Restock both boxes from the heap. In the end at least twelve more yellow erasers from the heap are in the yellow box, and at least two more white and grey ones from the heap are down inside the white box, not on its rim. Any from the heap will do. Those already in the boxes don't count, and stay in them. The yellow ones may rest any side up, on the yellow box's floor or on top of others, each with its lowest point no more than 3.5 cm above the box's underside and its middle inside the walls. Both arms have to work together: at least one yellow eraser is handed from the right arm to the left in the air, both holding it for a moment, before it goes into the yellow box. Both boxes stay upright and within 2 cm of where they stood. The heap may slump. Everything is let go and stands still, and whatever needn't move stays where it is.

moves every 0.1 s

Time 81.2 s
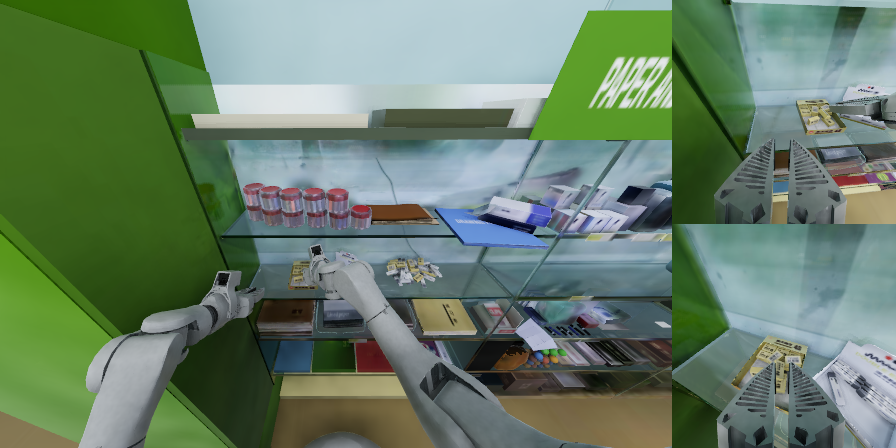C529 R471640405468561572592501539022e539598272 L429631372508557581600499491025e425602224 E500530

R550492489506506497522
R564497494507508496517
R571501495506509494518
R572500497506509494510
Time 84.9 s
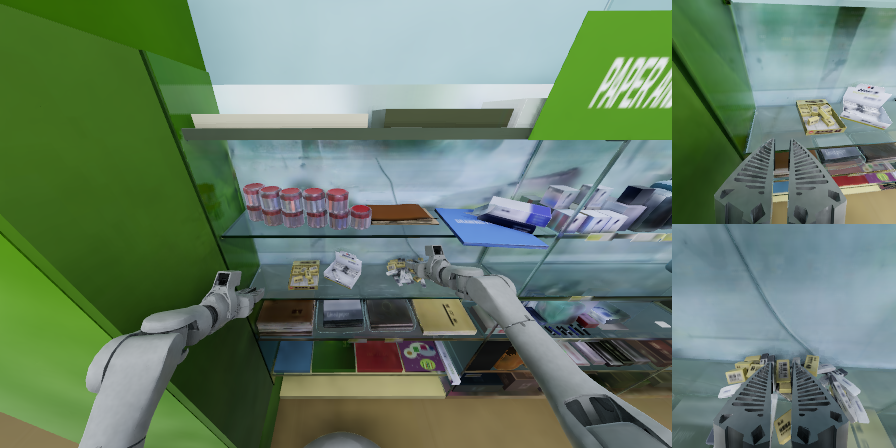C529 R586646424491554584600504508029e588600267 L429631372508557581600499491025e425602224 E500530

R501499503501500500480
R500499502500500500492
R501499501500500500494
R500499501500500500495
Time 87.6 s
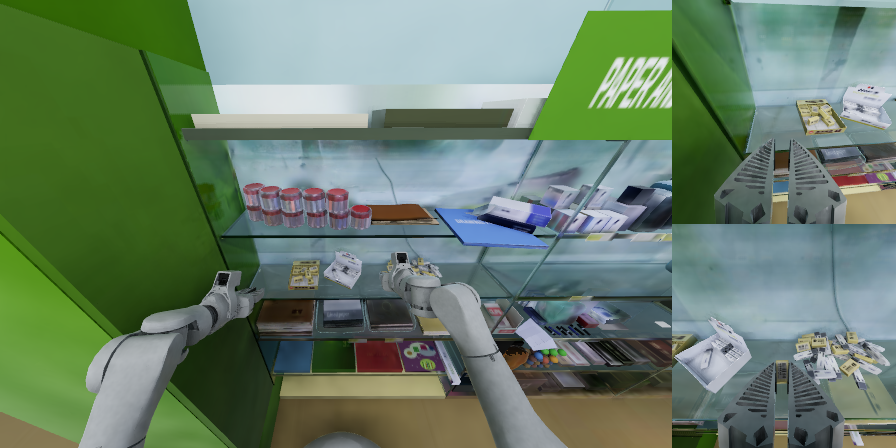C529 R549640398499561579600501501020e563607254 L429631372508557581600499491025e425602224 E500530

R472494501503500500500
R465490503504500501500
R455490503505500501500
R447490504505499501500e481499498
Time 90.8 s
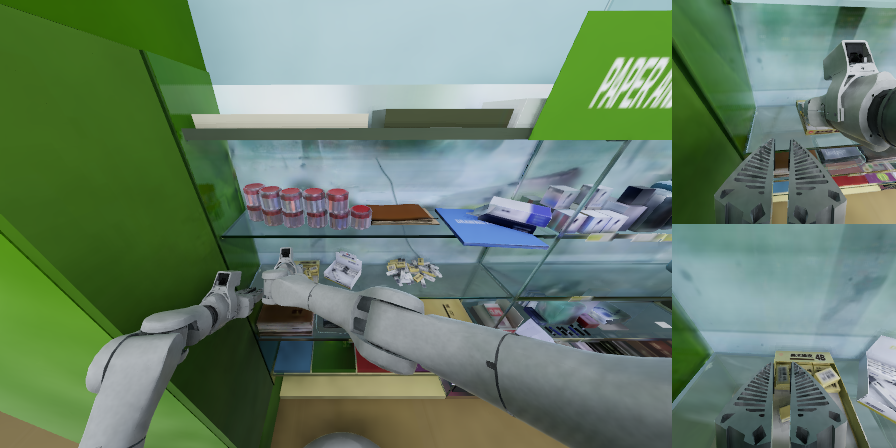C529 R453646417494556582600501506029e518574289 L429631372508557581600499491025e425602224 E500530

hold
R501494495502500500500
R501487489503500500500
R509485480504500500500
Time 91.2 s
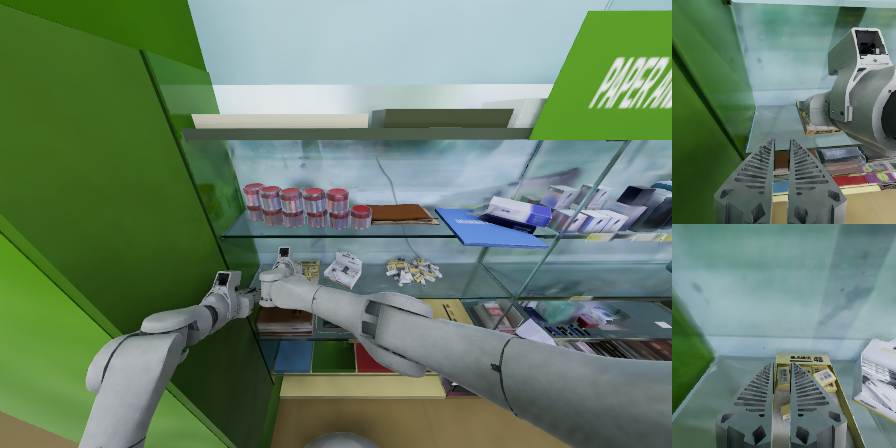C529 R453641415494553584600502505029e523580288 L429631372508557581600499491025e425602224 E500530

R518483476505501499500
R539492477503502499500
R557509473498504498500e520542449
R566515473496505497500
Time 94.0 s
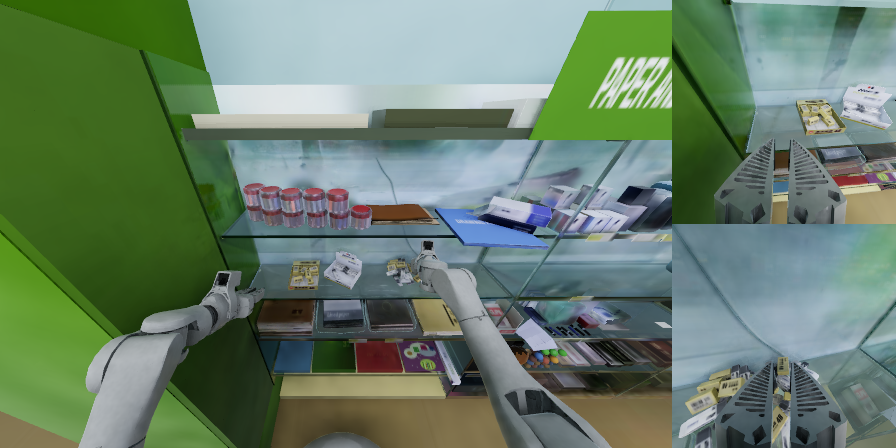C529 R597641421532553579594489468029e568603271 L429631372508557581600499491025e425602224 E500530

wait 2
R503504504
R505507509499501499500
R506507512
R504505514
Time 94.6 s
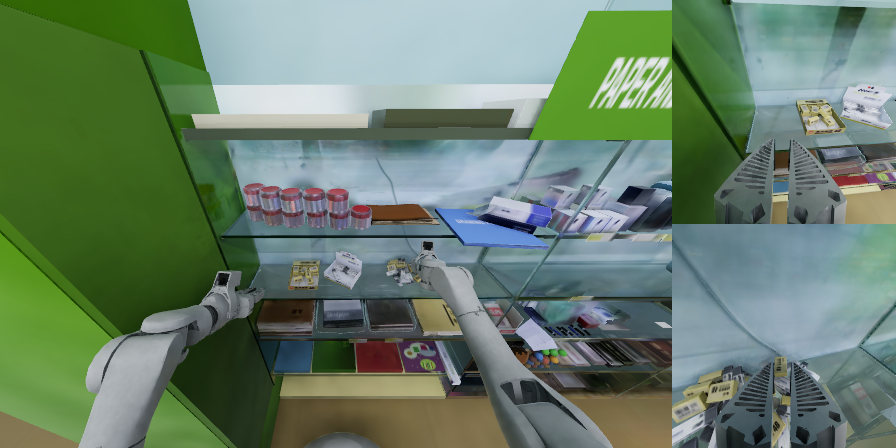C529 R600644423534554577594488467029e568602274 L429631372508557581600499491025e425602224 E500530

R502504512
R503502510
R502502508
R501502508
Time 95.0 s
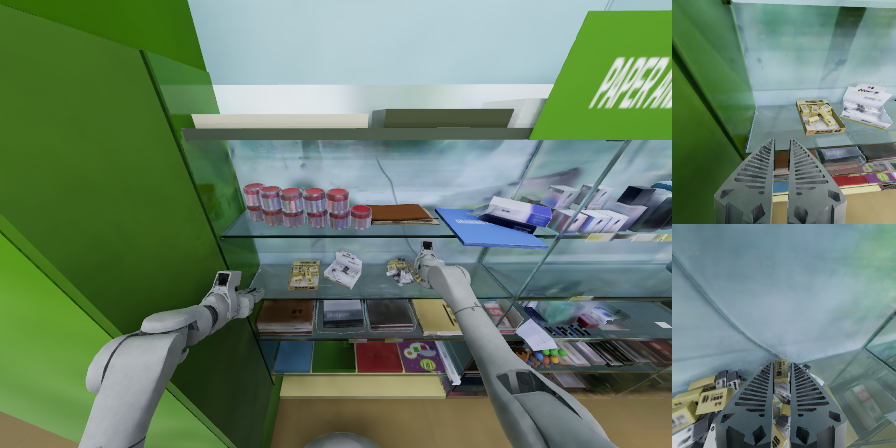C529 R601646427534554577594489467029e568601277 L429631372508557581600499491025e425602224 E500530

R500500505500499499485
R499498503500499499485
R499498502500500499492
R498499501500500500494
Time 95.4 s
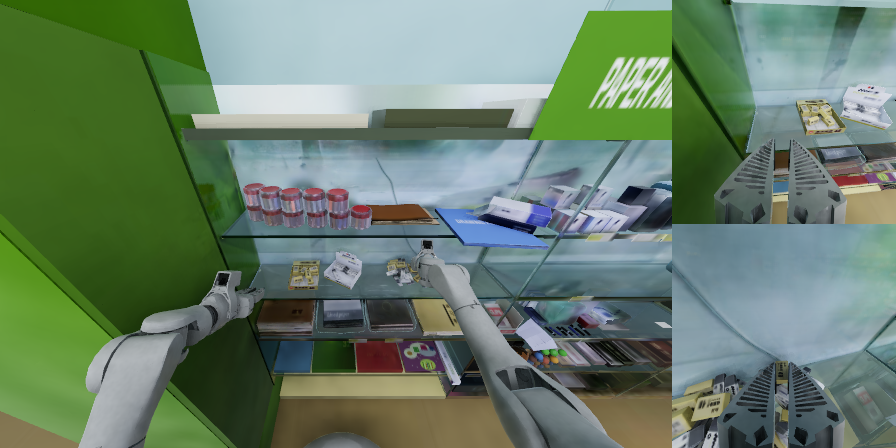C529 R602646428534554577594488467021e568601278 L429631372508557581600499491025e425602224 E500530

R498500500500500500494
R497501500500499499494
R498501500500499499504
hold
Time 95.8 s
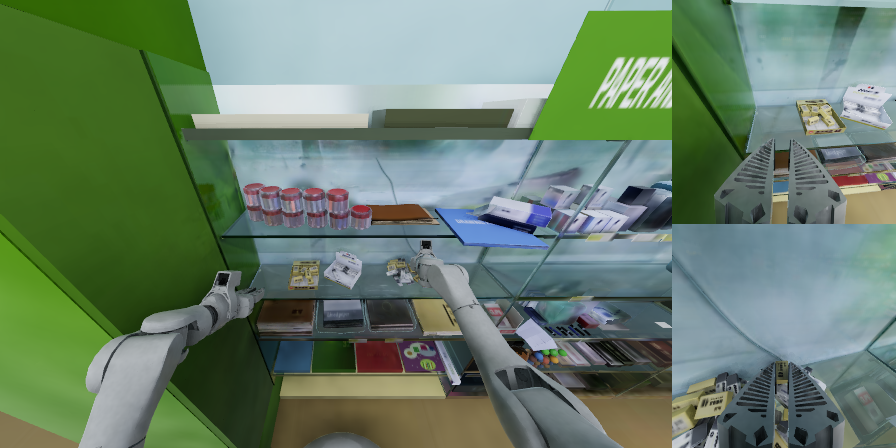C529 R601646428533554577594488468021e568601277 L429631372508557581600499491025e425602224 E500530

hold
hold
R500496499503500499500
R499493498506500498500
R498491498507500497500
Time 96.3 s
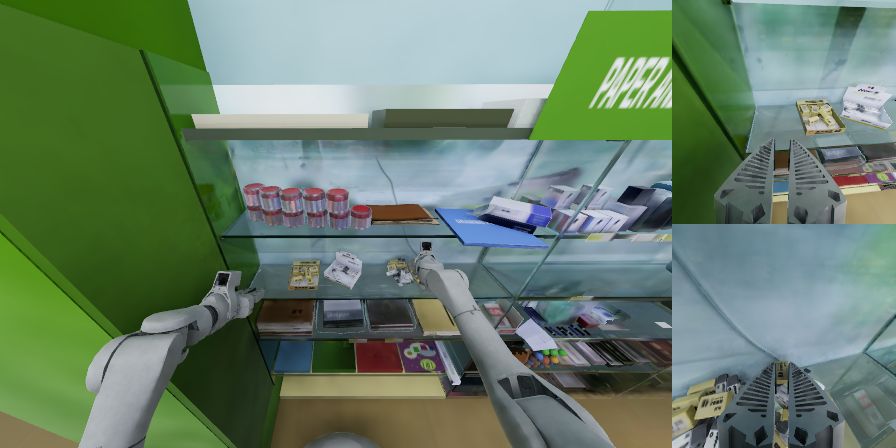C529 R601644428534549580594488467021e568602274 L429631372508557581600499491025e425602224 E500530

R498491497508500496500
R496489495509500496500
R493488492510499496500
R478492485505496500500
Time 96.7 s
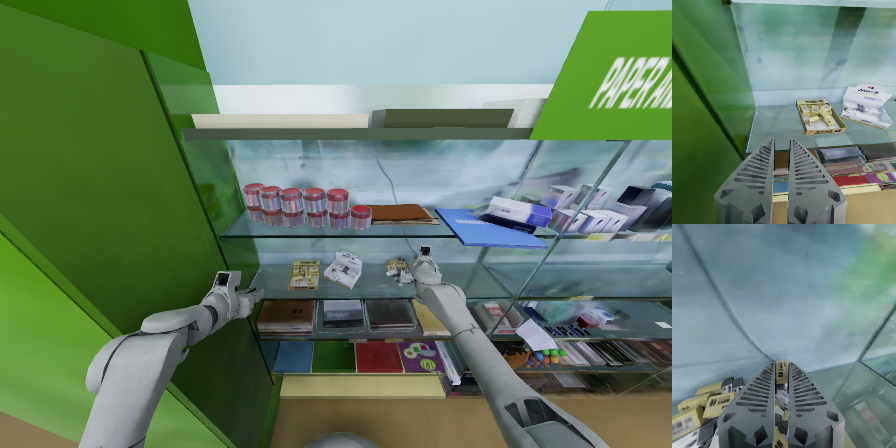C529 R598639426535537586593487467021e568605266 L429631372508557581600499491025e425602224 E500530

R464498478500494503500
R454501473497492505500
R451504471495491506500
R450504471494491506500
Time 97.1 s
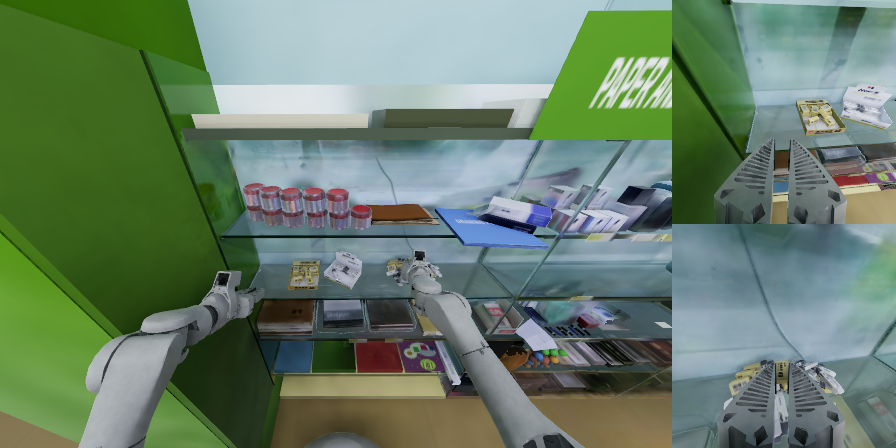C529 R584638417526541588597491476021e568607257 L429631372508557581600499491025e425602224 E500530

R449504471494491505500
R449503471494491505500
R451502471494491505500
R456502475495492504500
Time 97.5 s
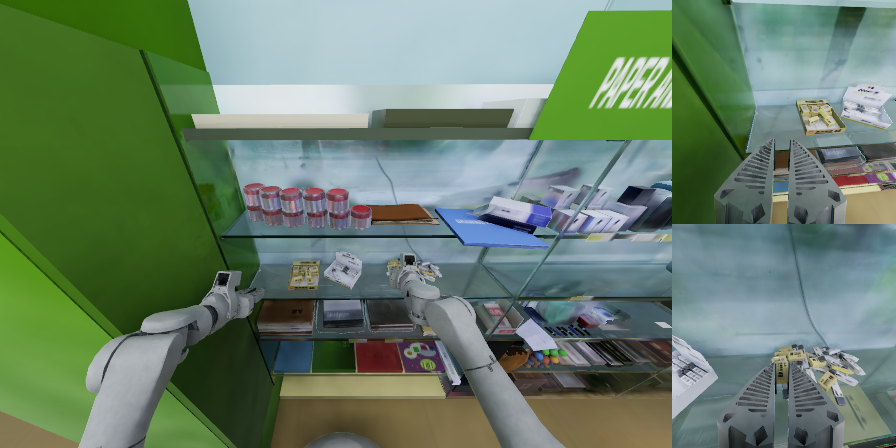C529 R564639406512549586599496489021e567608250 L429631372508557581600499491025e425602224 E500530

R461502478495493504500e488501490
R471502483496495503500e488501494
R479500487497497502500
R490500493
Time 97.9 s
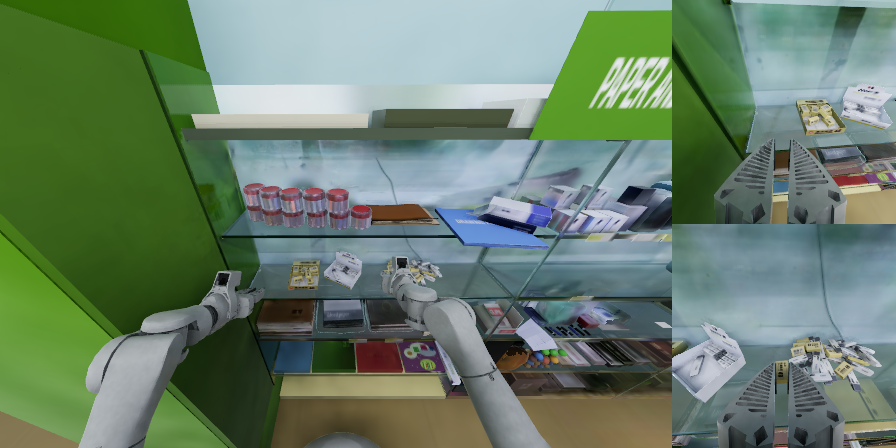C529 R552639399504554584600499496021e564608247 L429631372508557581600499491025e425602224 E500530

R494501497
R498501499
R498501499
R498501499
R498501499
R498501499
hold
R491499500
R484498500501499500500
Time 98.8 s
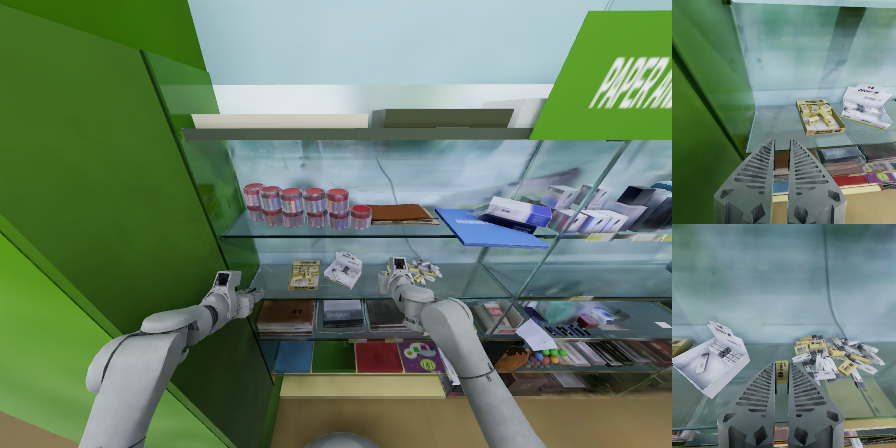C529 R550640398503555584600500496021e563608247 L429631372508557581600499491025e425602224 E500530

R474496501
R470494503502499500500
R457493503503499501500
R451492504504499500500
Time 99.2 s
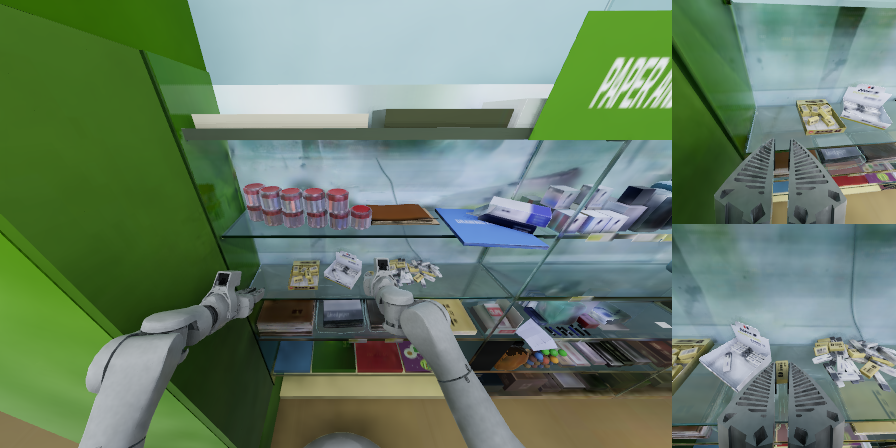C529 R536639398501553585600500499021e557608247 L429631372508557581600499491025e425602224 E500530

R444493503504499501500
R444494504504499501500
R442495504503498501500
R442496504503499501500
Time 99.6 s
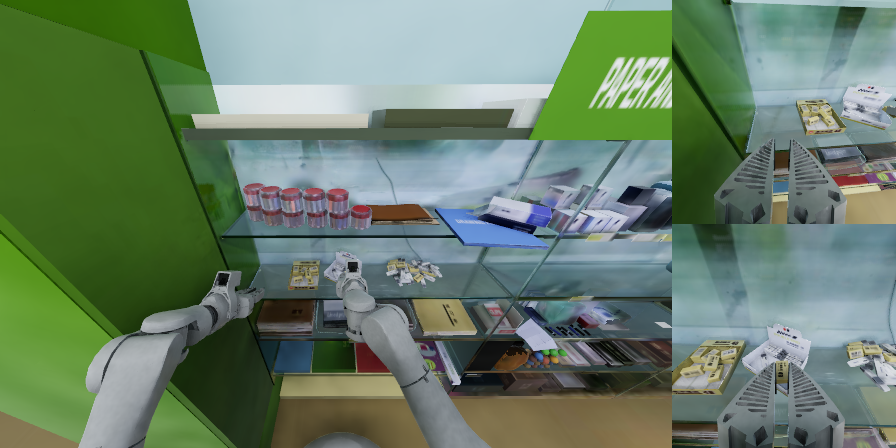C529 R511638397498550586600500503021e548606247 L429631372508557581600499491025e425602224 E500530

R442495502504499501500
R441495499504498501500
R444494495503498501500e472490499
R445494493503499501500e471489498
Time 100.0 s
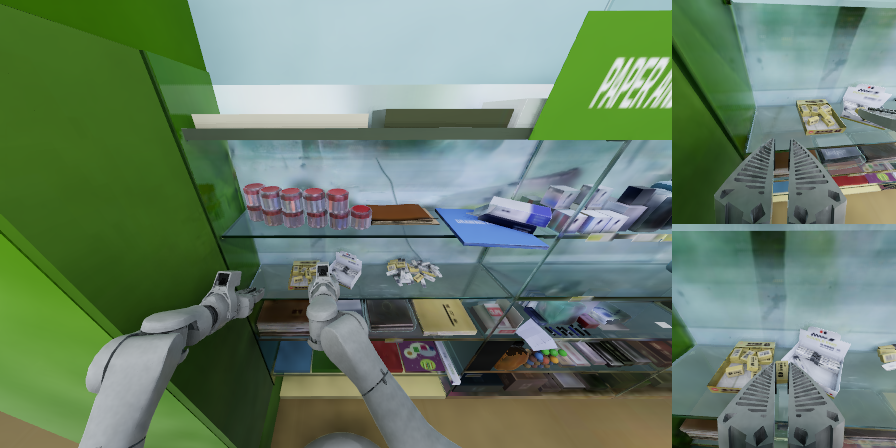C529 R488637395495547588600501506021e538603248 L429631372508557581600499491025e425602224 E500530

R458501502
R474508515
R491513517500500500500
R498516512499500500500
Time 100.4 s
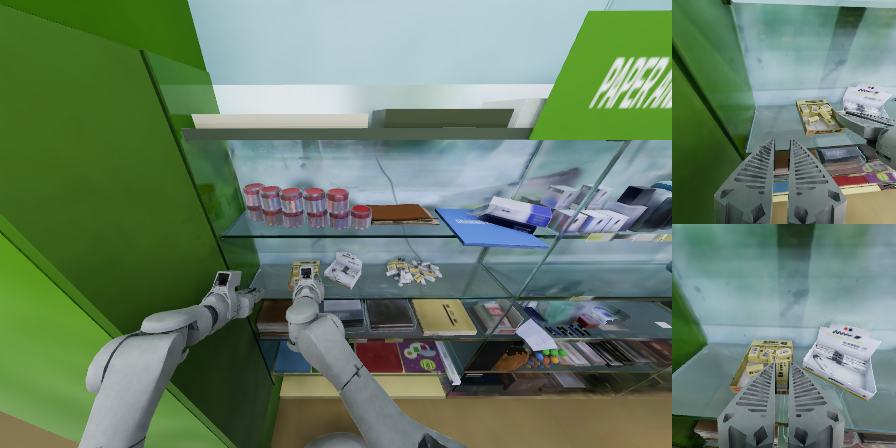C529 R474642397493546588600501507021e531600251 L429631372508557581600499491025e425602224 E500530

R503517508
R502514505
R503507504500501500514
R503502503500501500510e505502505
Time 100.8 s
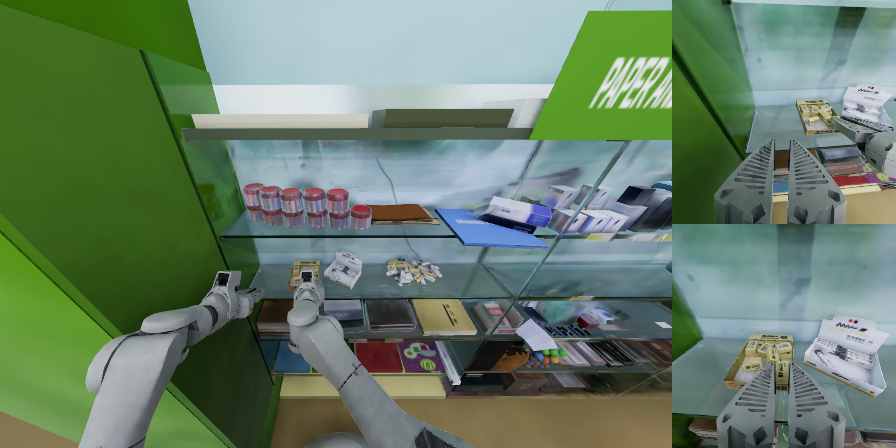C529 R474646398494548588600501507027e530599253 L429631372508557581600499491025e425602224 E500530

R503499503500500501506e505502505
R503498503
R503498503
R504501502
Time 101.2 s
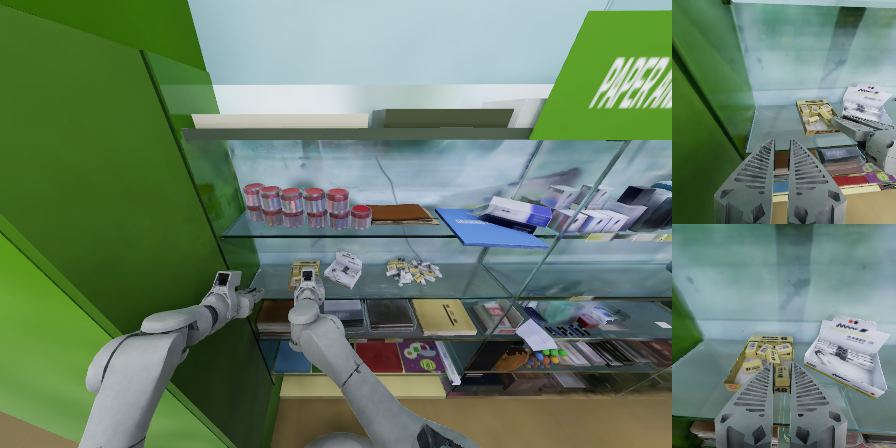C529 R474646398493547588600502507030e531600254 L429631372508557581600499491025e425602224 E500530

R503501502
R502500501
hold
hold
R501494495
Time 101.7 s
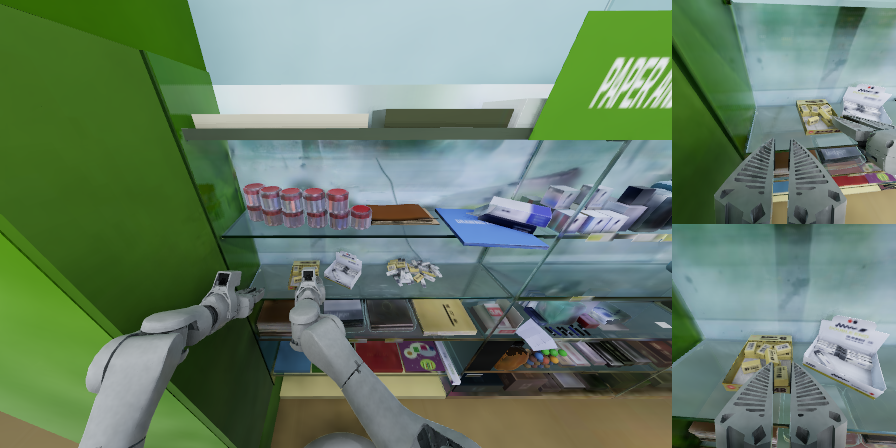C529 R475646398493547588600502507030e532600254 L429631372508557581600499491025e425602224 E500530

R501488488502501500500
R510483482502500499500
R517481477502498498500
R540486486500495496508
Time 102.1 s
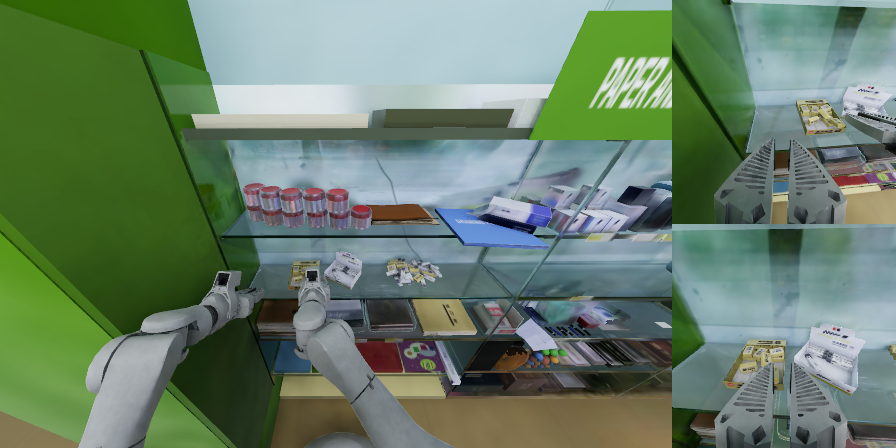C529 R481639393493545589600500508031e538603248 L429631372508557581600499491025e425602224 E500530

R555494495498494494508
R566497501497494492511
R564498500497493493507
R566498500498493493506
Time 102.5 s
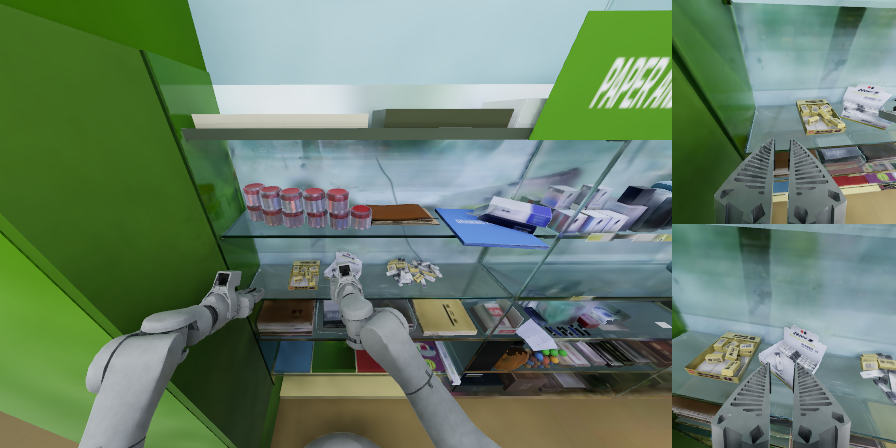C529 R507637394489549587598492517041e556607247 L429631372508557581600499491025e425602224 E500530

R565500500498493492500
R565501500498492492500e552499499
R565501500499492493500e554495497
R565503499499493493500
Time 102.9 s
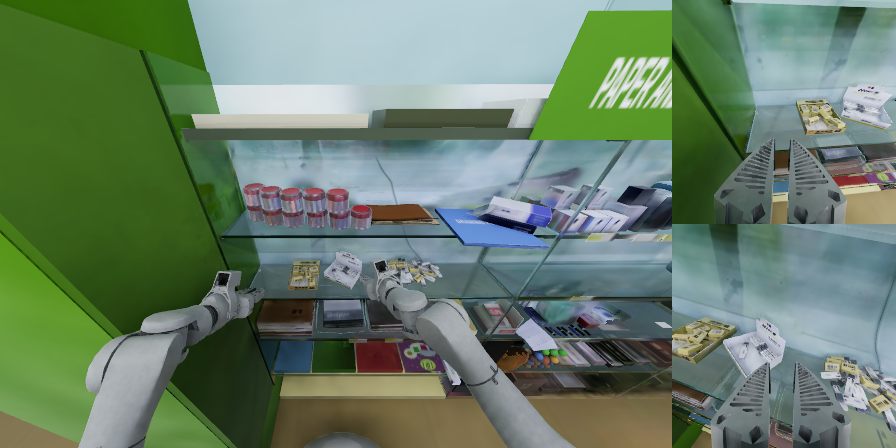C529 R534636395486551585595483526043e577606247 L429631372508557581600499491025e425602224 E500530

R564503499499493493500
R564502500500493493500
R564504499500492493500
R564508496500492493500
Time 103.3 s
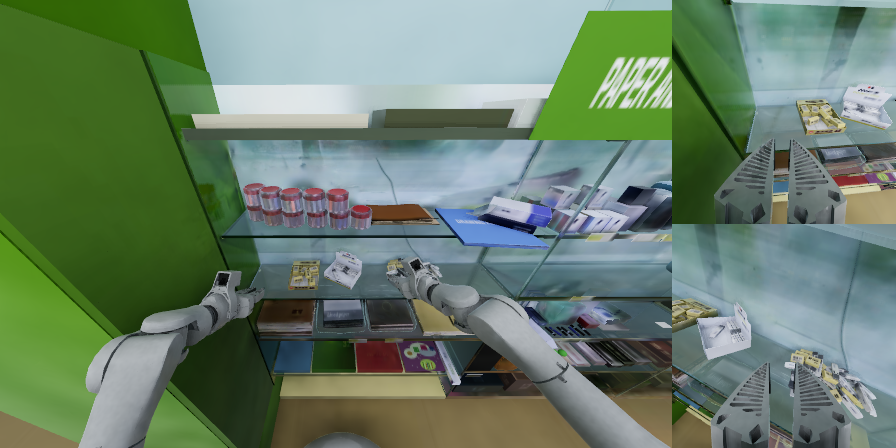C529 R560636397482552583590474535043e598599245 L429631372508557581600499491025e425602224 E500530

R565510494501493493500
R563513492501493494500
R562515491502493494500
R549517497498495494500e516486497
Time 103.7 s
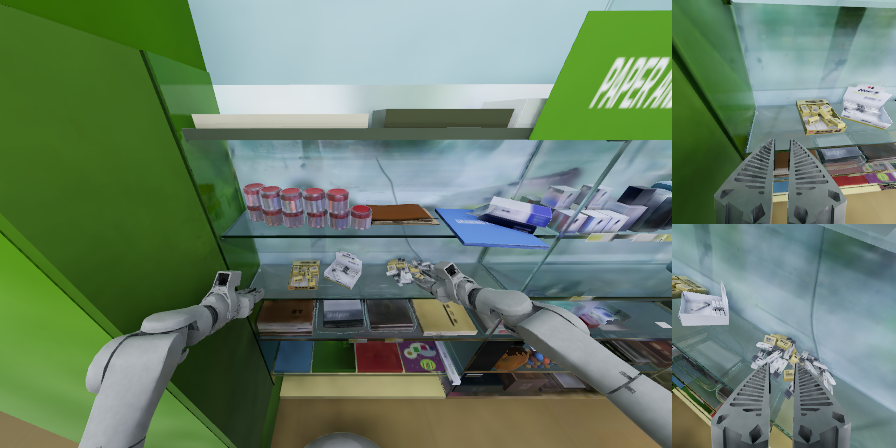C529 R583638396479551583584467542043e611590238 L429631372508557581600499491025e425602224 E500530

R535520502493496495500e511490514
R517511509492498497500
R506508510492500497500
R498503507495500499500
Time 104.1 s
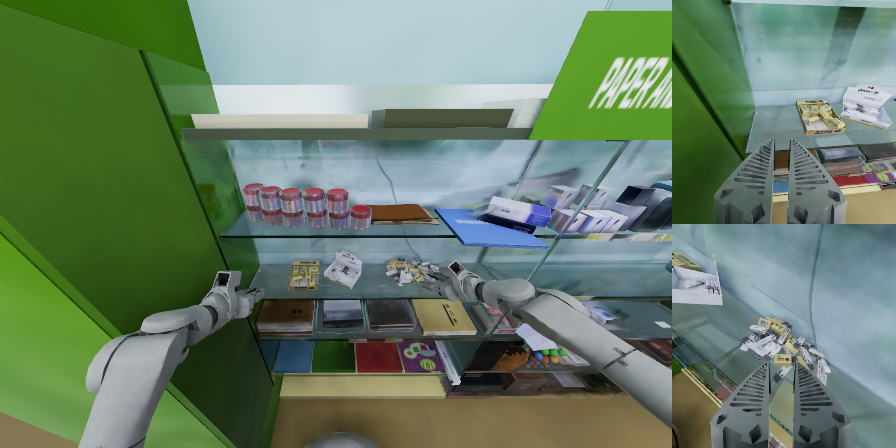C529 R591645398480561576581467548043e614587246 L429631372508557581600499491025e425602224 E500530

R499499504
R498502500
R497505498
R497504498
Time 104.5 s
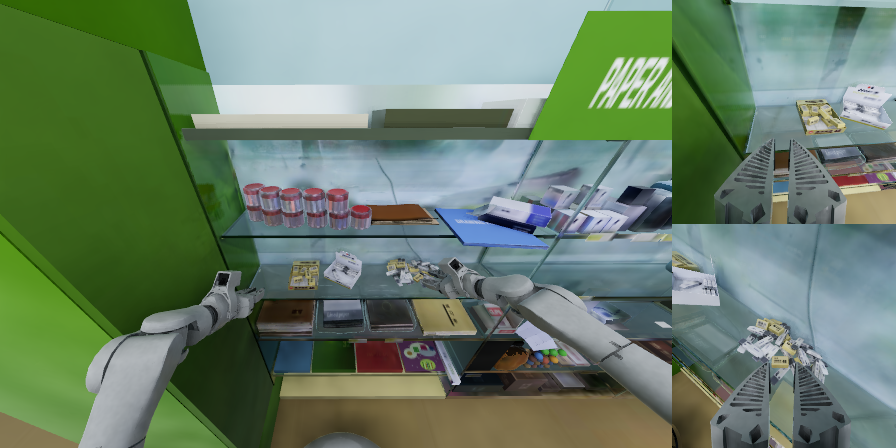C529 R592644399480562576581467548043e615587247 L429631372508557581600499491025e425602224 E500530

R497504498
R498502499
R498502499
hold
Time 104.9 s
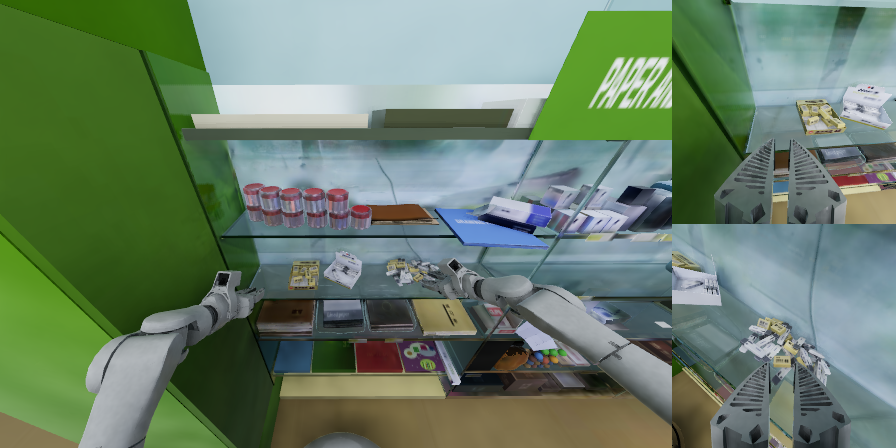C529 R591645398479562576581467549043e614587248 L429631372508557581600499491025e425602224 E500530

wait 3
R499504504
R498508509
R499508514
R499505517
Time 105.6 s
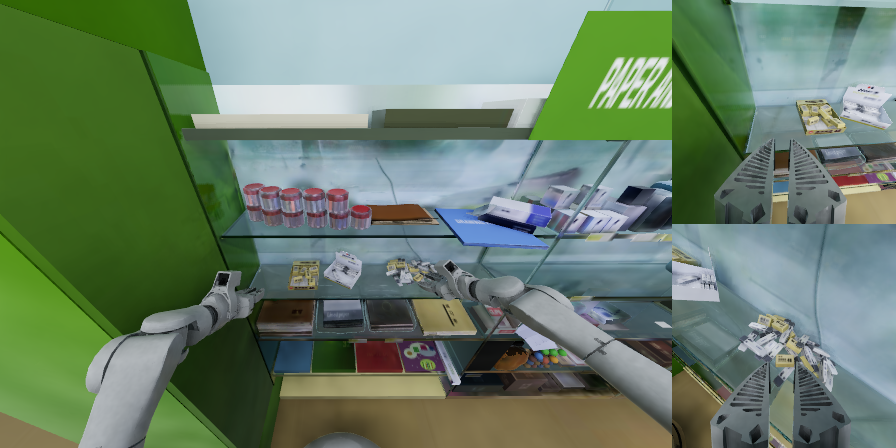C529 R590650401479563575581468549043e613588250 L429631372508557581600499491025e425602224 E500530

R498503515
R498501513
R498501510
R499501509
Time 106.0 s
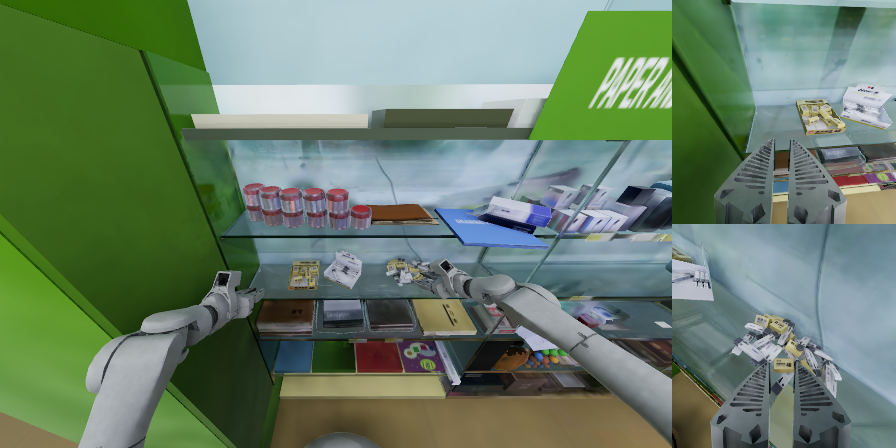C529 R589652404480563575581468549043e611589254 L429631372508557581600499491025e425602224 E500530

R499500506501500501486
R500498504501500501486
R500498502501499500492
R500497502501499500495
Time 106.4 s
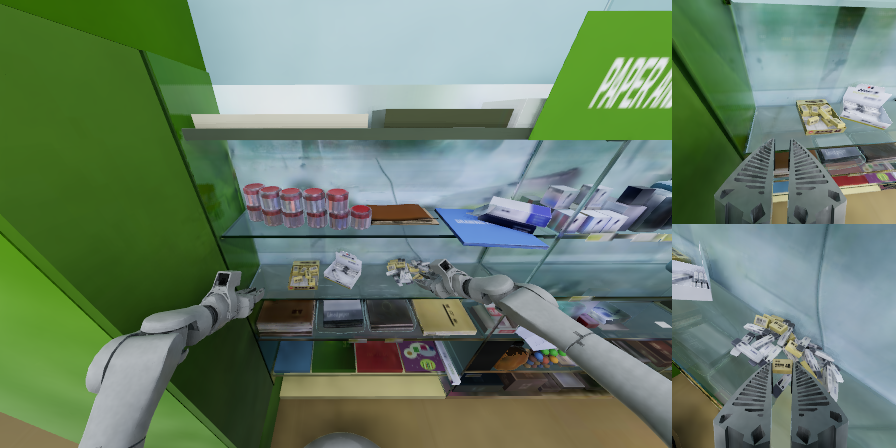C529 R589652405479562575581469549034e610590254 L429631372508557581600499491025e425602224 E500530

R500497502501500500495
R501497502
R501498501501500499506
R501498501
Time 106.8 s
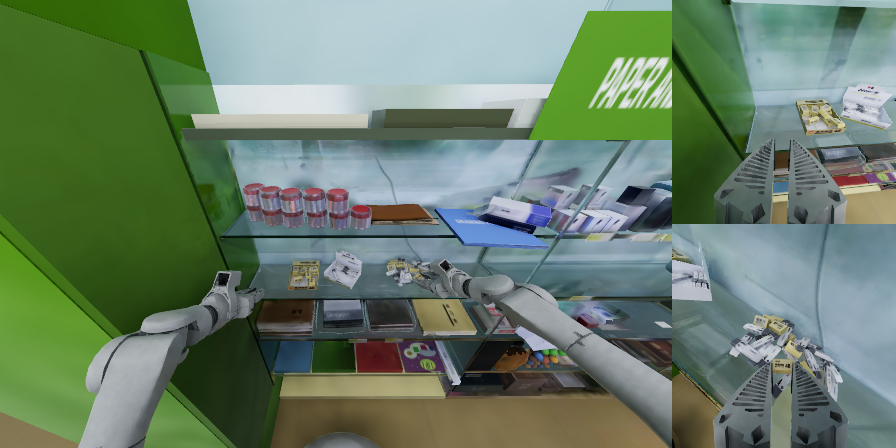C529 R589652405479562575581468549034e610590254 L429631372508557581600499491025e425602224 E500530

hold
hold
R500494499503500501500
R501488497506500502500
R491486493507503504500
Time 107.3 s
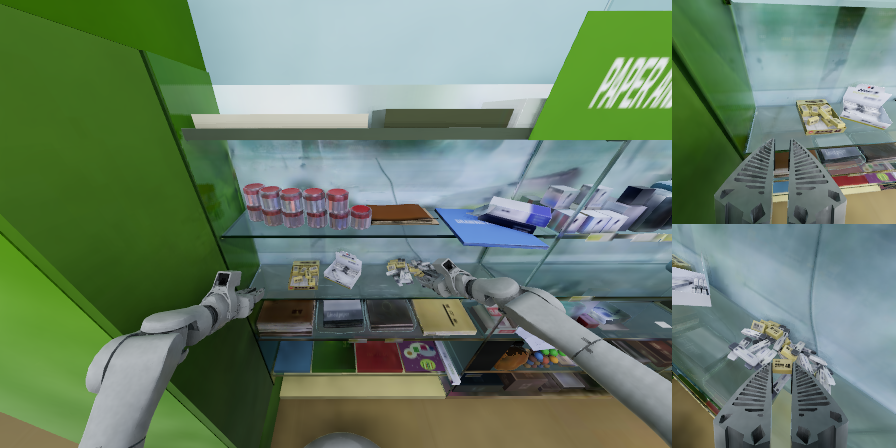C529 R590648406479558579581466547034e611590252 L429631372508557581600499491025e425602224 E500530

R481485490507505506500
R461490488501510510500
R449496489495515512500
R439496490494517513500
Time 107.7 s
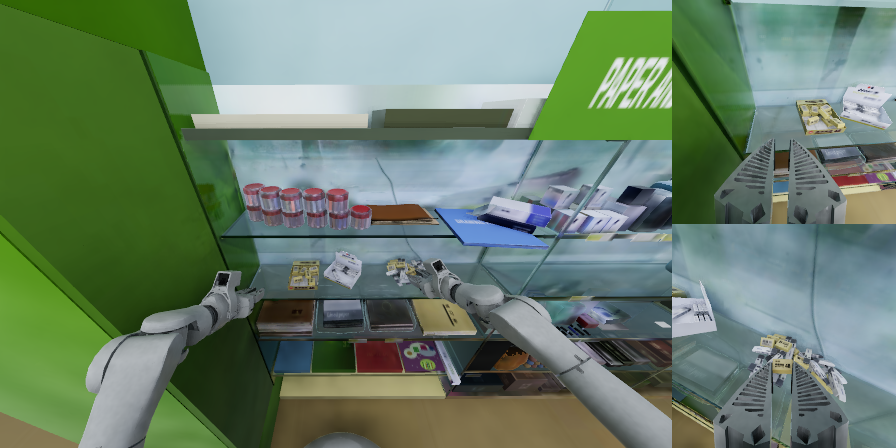C529 R579643402485553583591474533034e603596246 L429631372508557581600499491025e425602224 E500530

R436493492495517514500
R440493493496515513500
R445493495496513512500
R457495496497510509500
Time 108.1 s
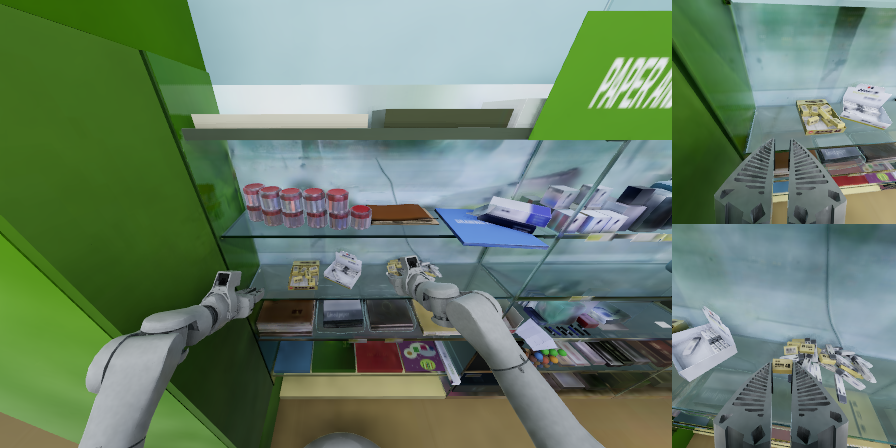C529 R558640399497557582599491510034e577607250 L429631372508557581600499491025e425602224 E500530

R465496497498507507500
R480498497499503504500
R490500498
R497501499
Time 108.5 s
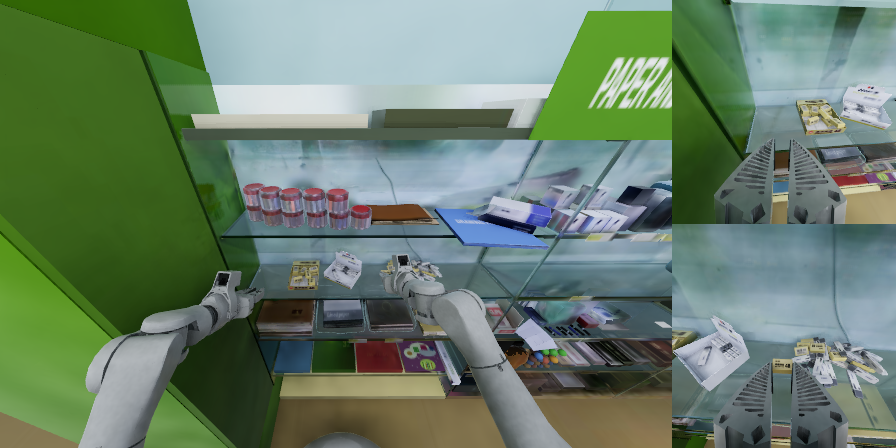C529 R551639399498557582600496505034e568608251 L429631372508557581600499491025e425602224 E500530

R498502499
R498502499
R498502499
R498502499
R499501499
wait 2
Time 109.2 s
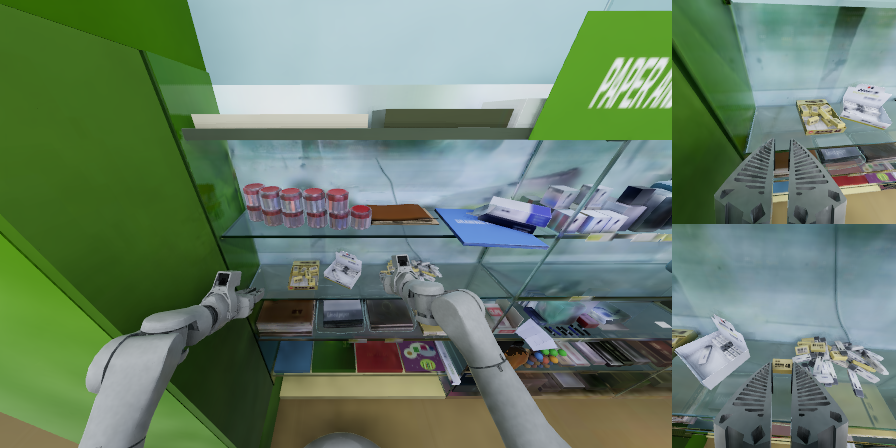C529 R551640399498558582600496506034e567608251 L429631372508557581600499491025e425602224 E500530

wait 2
R491498501
R483496501501499500500
R470493501502498501500
R464490502503498501500
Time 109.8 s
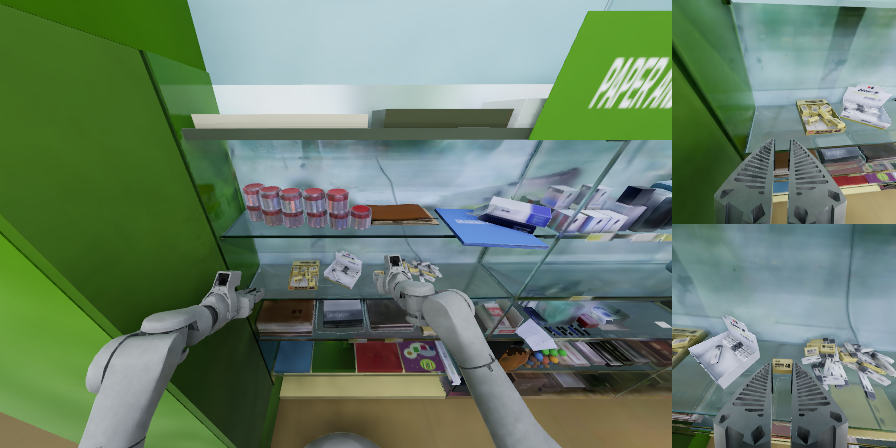C529 R544639398496557582600496507034e565608251 L429631372508557581600499491025e425602224 E500530

R450487504504497502500
R443488505503497502500
R438491504502497502500
R436491504502497502500
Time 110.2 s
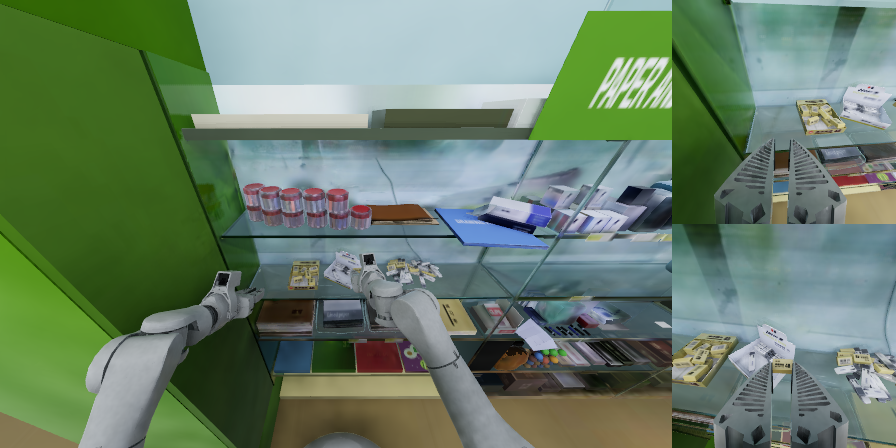C529 R522636398491555583599497512034e556607252 L429631372508557581600499491025e425602224 E500530

R435494503502496503500
R435496503501496503500
R436496507502497502500
R435494511503497502500
